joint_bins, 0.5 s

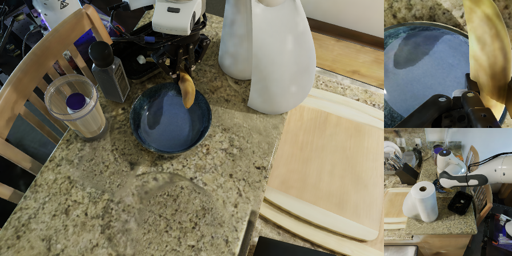R joints -118 -27 110 -107 22 123 -1, 637 -34 99, 12 -15 -98, 28 95 -11, 28. Camera 916 -320 641, -29 33 -90, 75 66 0

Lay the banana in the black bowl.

105 114 137 148 135 121 120 78
